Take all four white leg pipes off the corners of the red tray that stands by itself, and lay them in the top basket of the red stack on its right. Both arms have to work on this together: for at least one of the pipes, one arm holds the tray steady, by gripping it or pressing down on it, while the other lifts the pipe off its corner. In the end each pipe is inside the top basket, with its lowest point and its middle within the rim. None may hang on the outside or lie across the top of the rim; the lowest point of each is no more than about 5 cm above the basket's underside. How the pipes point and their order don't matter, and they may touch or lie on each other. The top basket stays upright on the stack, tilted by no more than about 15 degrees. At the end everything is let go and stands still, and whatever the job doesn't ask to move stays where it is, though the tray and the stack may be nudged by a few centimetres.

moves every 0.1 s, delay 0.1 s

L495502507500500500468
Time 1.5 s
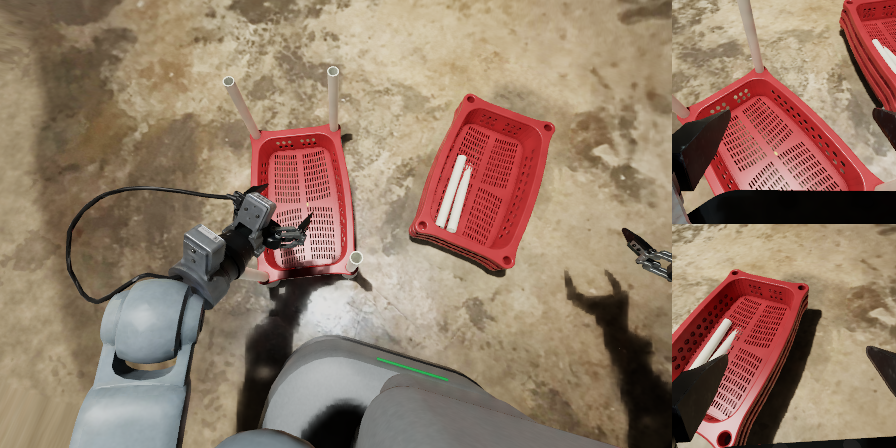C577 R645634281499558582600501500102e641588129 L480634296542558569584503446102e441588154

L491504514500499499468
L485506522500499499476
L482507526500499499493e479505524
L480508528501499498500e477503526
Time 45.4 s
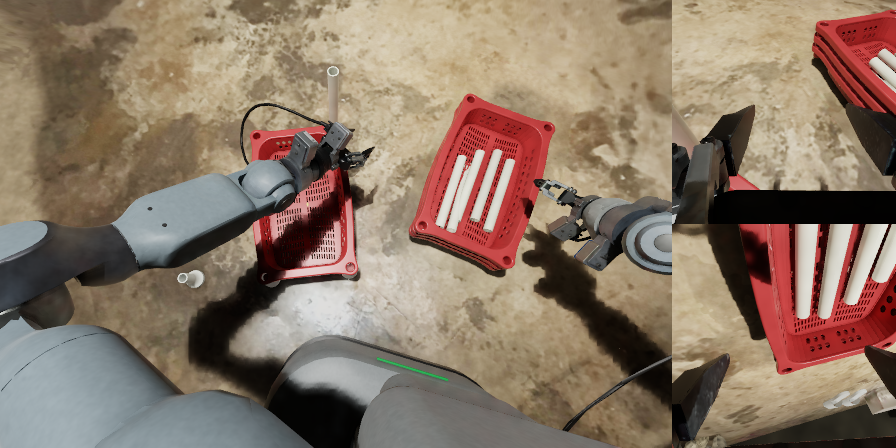C577 R633672313508580559411479540100e672572201 L517665344566547558568494427069e415576249

L465490518503504498500
L466490519504504499500
L466490520504504499500
L468488522504504498500e500503498
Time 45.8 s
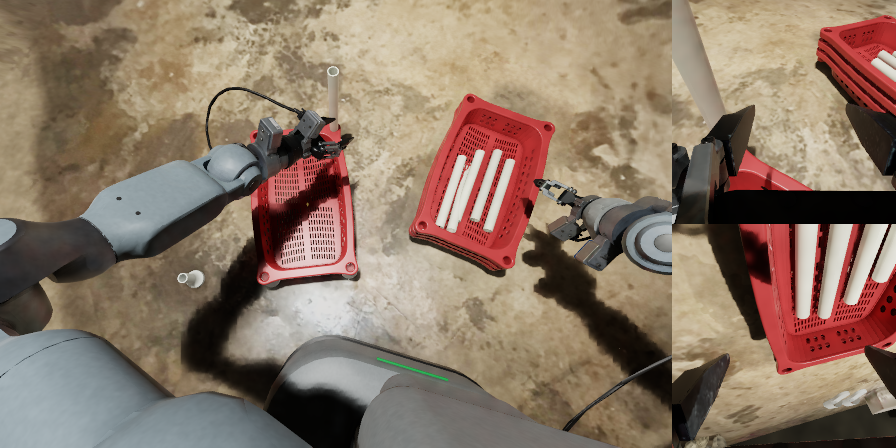C577 R633672313508580559411479540100e672572201 L505661350572543555562495422069e413572249

L469489524504504498500e502507499
L480494517503502499500
L485495516502501500500
L491492516502503499500
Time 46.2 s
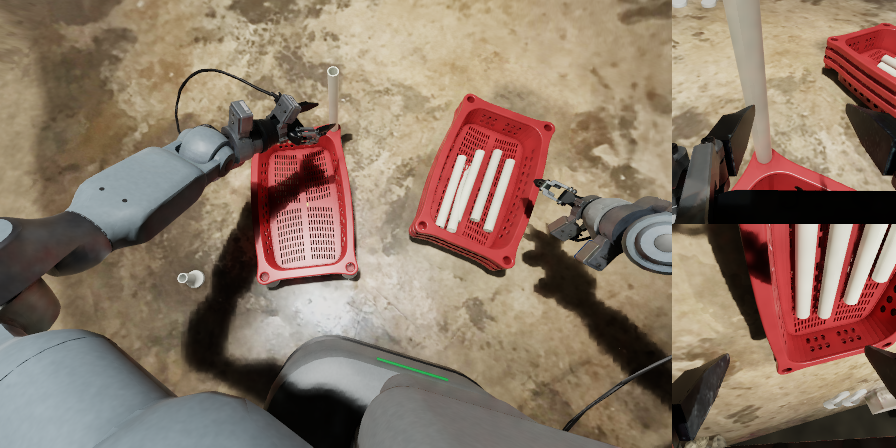C577 R633672313508580559411479540100e672572201 L496657356576539553558497419069e414574249

L489490519503503499500
L490493516503502499500
L493495513
L496496510501501500500
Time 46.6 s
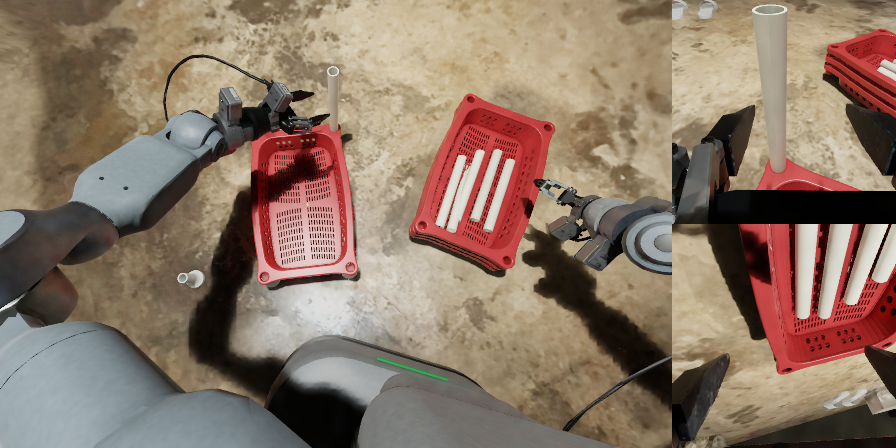C577 R633672313508580559411479540100e672572201 L493655362578536551555499416069e416576251

L497495508501502500500
L497496508
L497496508501501499500
L498496507
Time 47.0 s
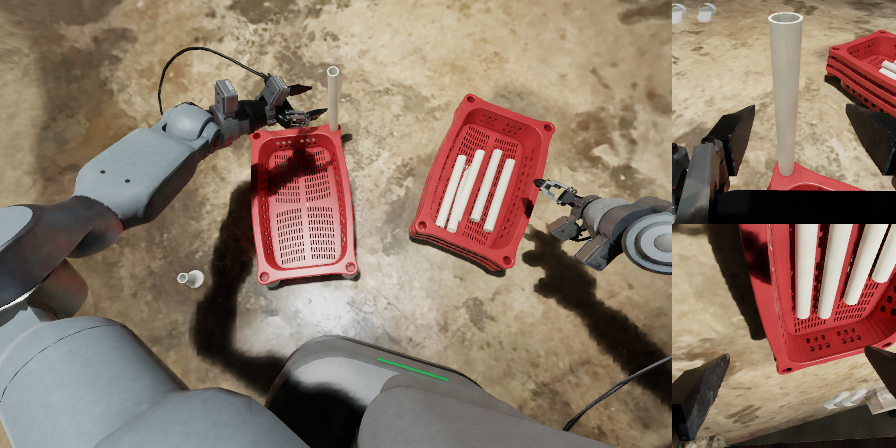C577 R633672313508580559411479540100e672572201 L492653365580535549553500415069e417577253

L497497507501501500500
L498497505
L499498503
L500498501
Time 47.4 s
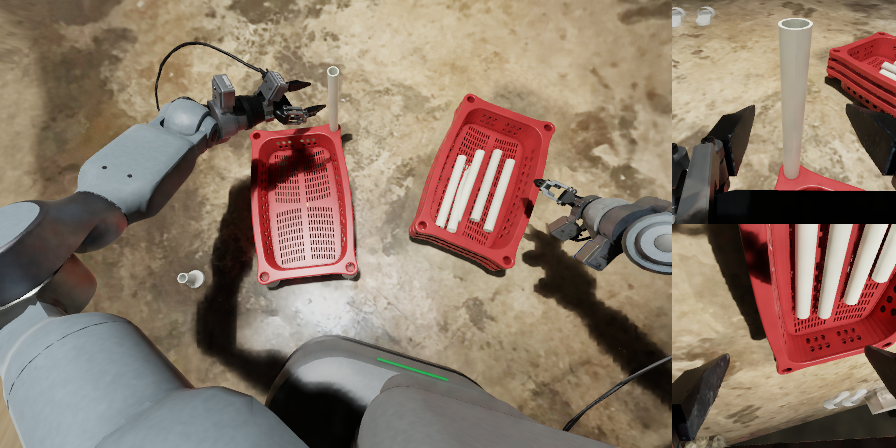C577 R633672313508580559411479540100e672572201 L491653366580535549552500414069e418578254

hold
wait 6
L506502504
L512504508
L518507512
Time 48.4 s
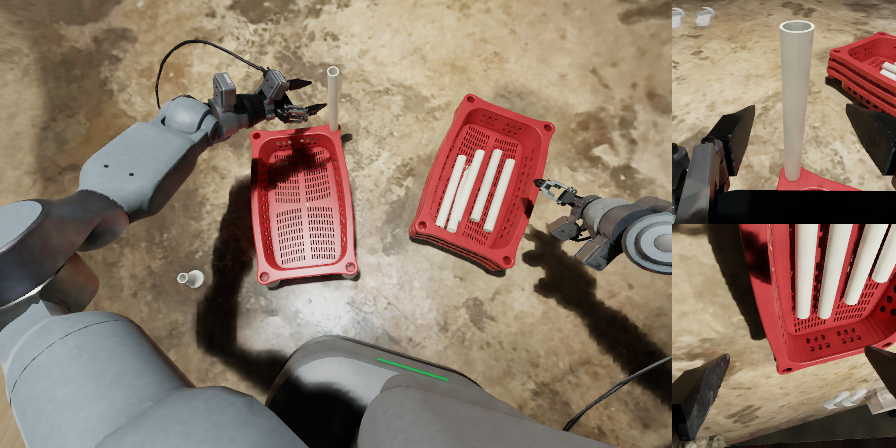C577 R633672313508580559411479540100e672572201 L493653368580535548551500414069e419579255

L519509514501499499500
L517509512
L514508510
L508505508
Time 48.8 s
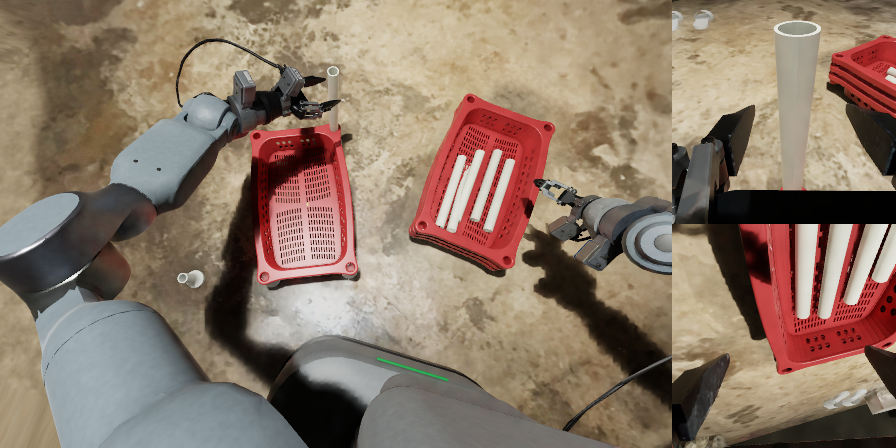C577 R633672313508580559411479540100e672572201 L500656372581533549552500414069e424584259

L506504506
L502504503500500501460
L501503502499500501460
L499501501499499500460
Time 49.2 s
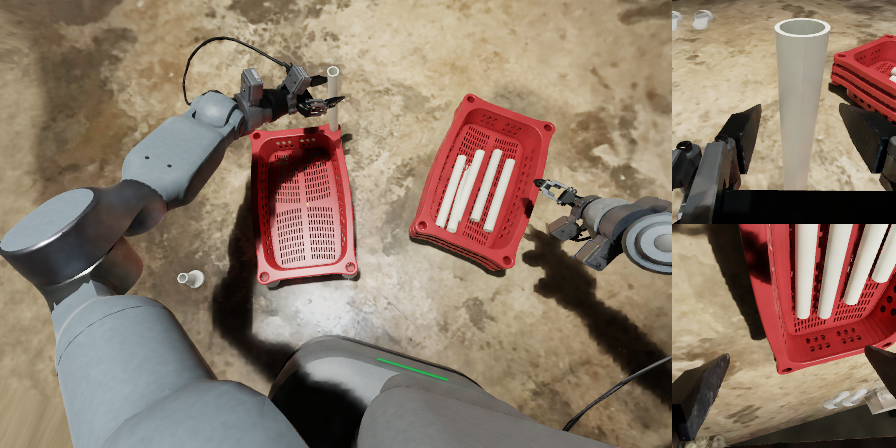C577 R633672313508580559411479540100e672572201 L503657374580534549552501414050e426586260

L500501500500500500460
L500502499500500500471
L499502500500500500475
L499502500500500500475
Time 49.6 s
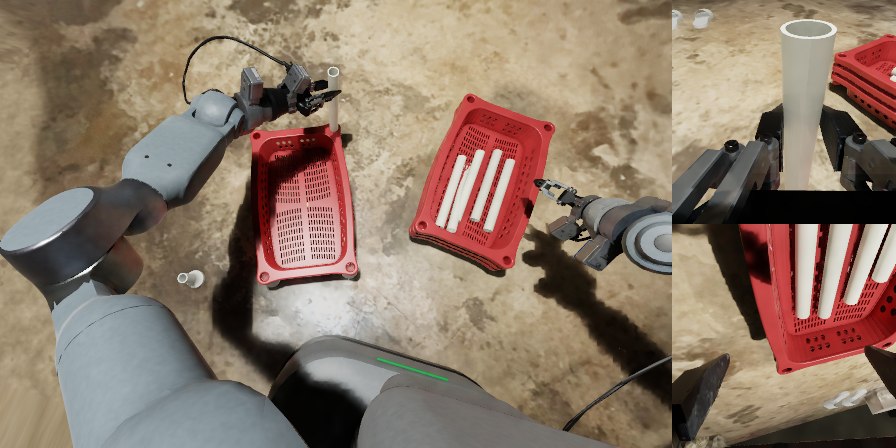C577 R633672313508580559411479540100e672572201 L503657374580534549552501414025e426585260

L499502500500500500475
L499492500
L499483500
L500474501
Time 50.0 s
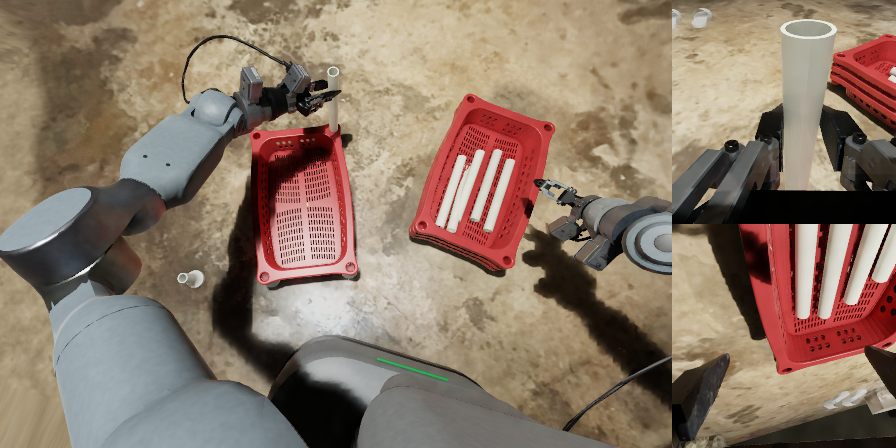C577 R633672313508580559411479540100e672572201 L502655374580534548551500414025e426585260

L502472501
L502482500
L501493500e498502496
Le500504497
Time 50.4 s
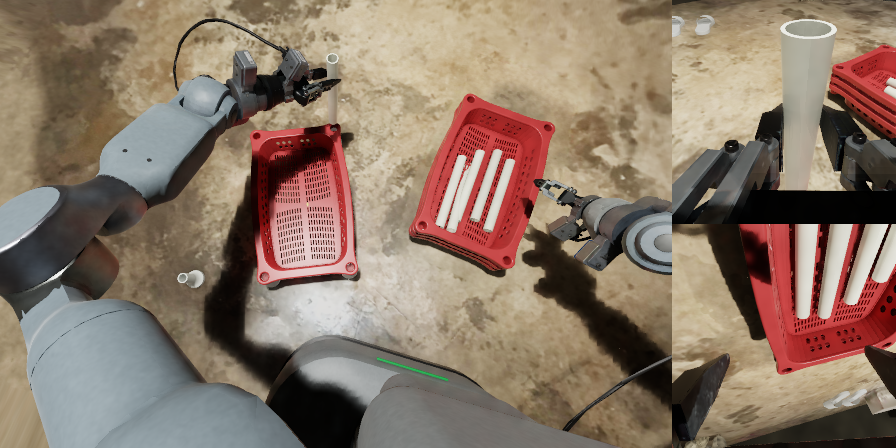C577 R633672313508580559411479540100e672572201 L502647374580534549551501414025e422581259

hold
hold
hold
L507501496502503503490
L513502492504507506490
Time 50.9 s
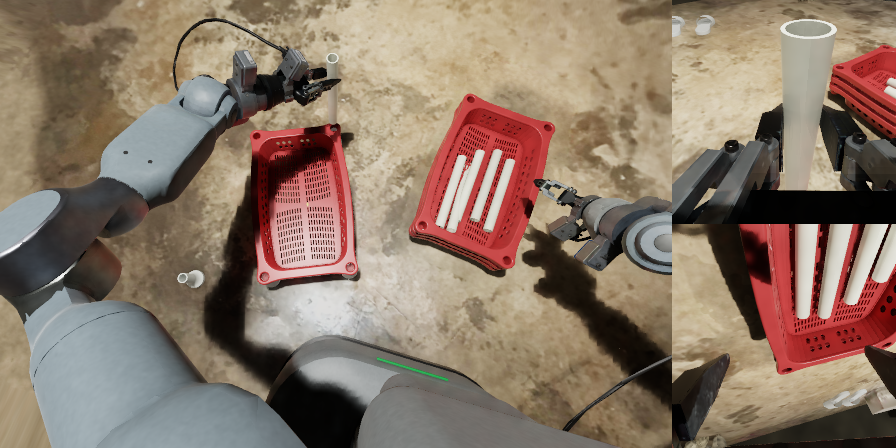C577 R633672313508580559411479540100e672572201 L503647374580535548551502414025e422581259

L520499490507511508490
L522499489509513510490
L525500487509514511490
L526501487508514510490
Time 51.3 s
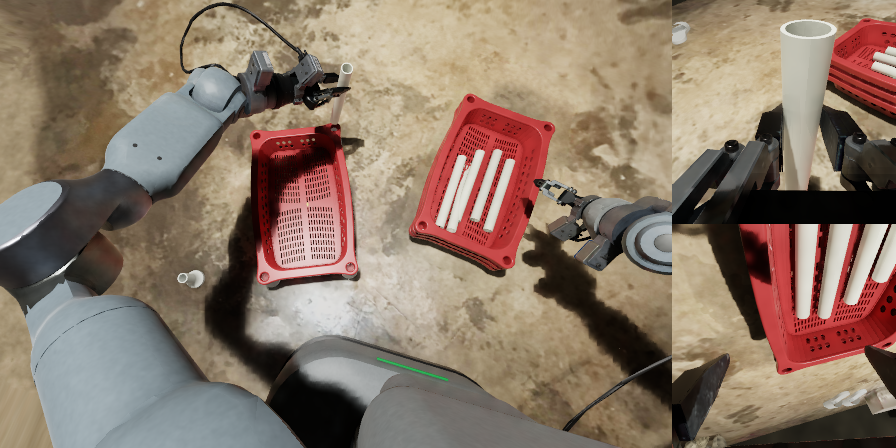C577 R633672313508580559411479540100e672572201 L510648370582541539536516408025e424580261

L527501487508514510490
L526503487509514510490
L525503487509514510490
L525504487508514510490
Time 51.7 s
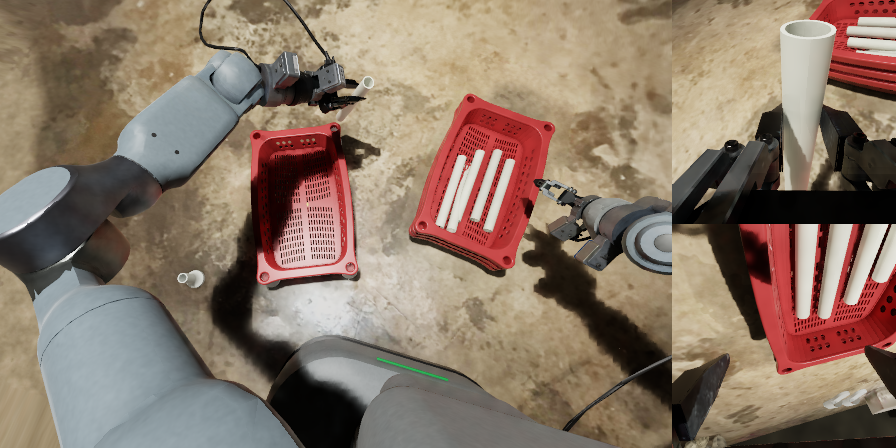C577 R633672313508580559411479540100e672572201 L519650364582550528513532406025e426580265

L526504487509514510490e510505508
L526504487509514510490e510505508
L527504486508514510490
L525505487509514510490
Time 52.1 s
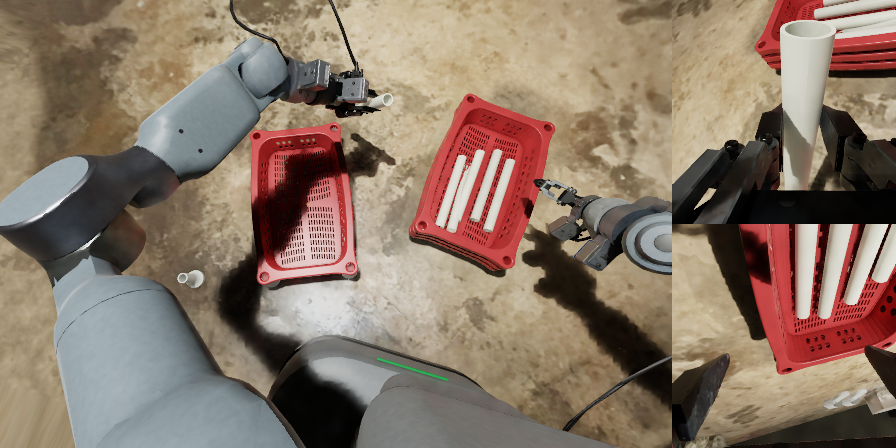C577 R633672313508580559411479540100e672572201 L529653359577560519488543411025e430581268

L526505487509514510490
L525507486508514510490
L526506486508514510490
L525507486509514510490
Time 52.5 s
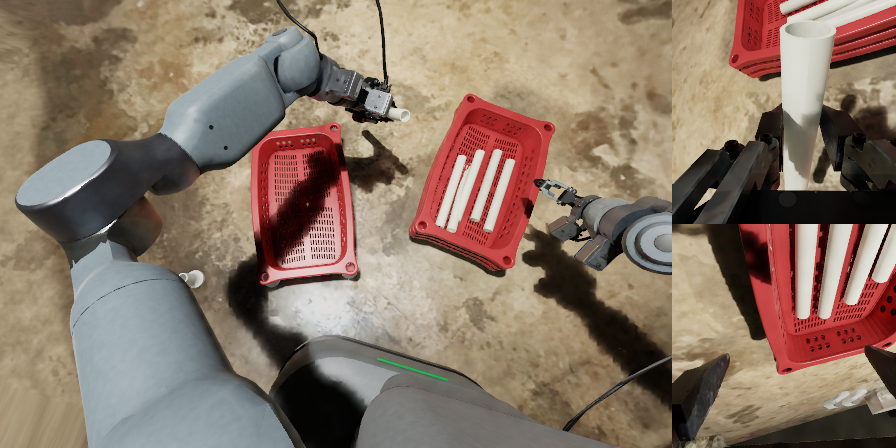C577 R633672313508580559411479540100e672572201 L538656354570570512464550421025e435580273

L525507486509515510490
L525507485509515510490
L525507486509514510490e519506510
L525508486509514510490e520507510
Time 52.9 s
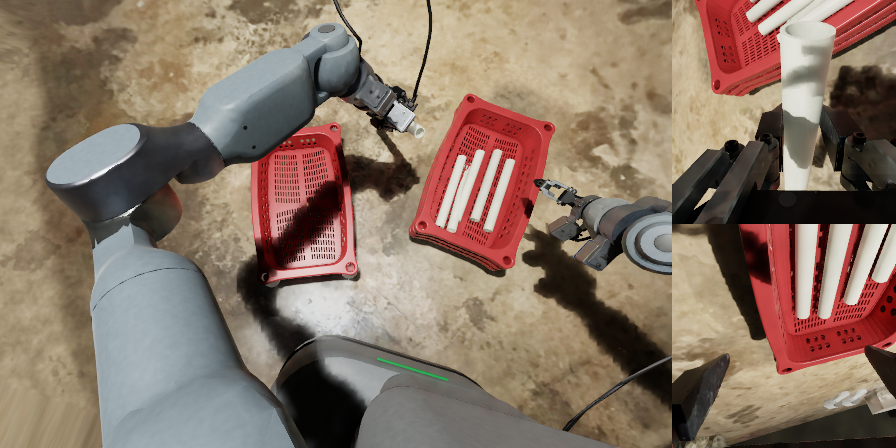C577 R633672313508580559411479540100e672572201 L547660349561579508441552438025e441581278

L526507485508514510490
L524508486509514510490
L525508486509514510490
L523510485509514510490
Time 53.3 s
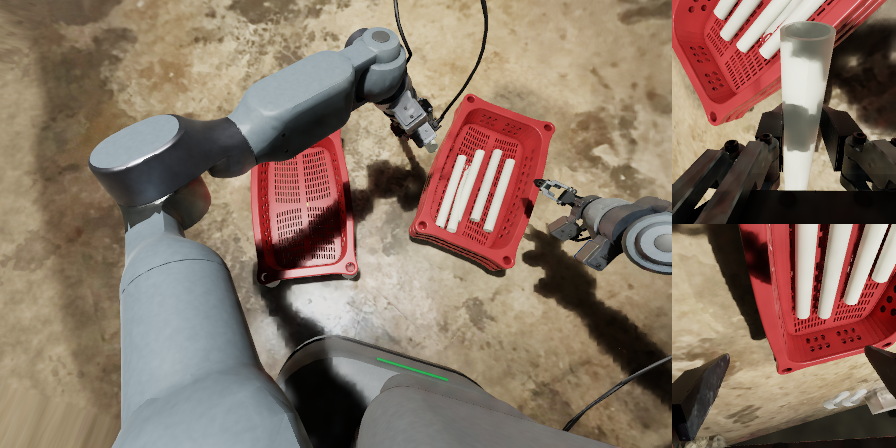C577 R633672313508580559411479540100e672572201 L557664343550586508423548458025e449582283

L524509486509514510490
L522510486509514511490
L523511485509514510490
L523512485509514510490e527506507
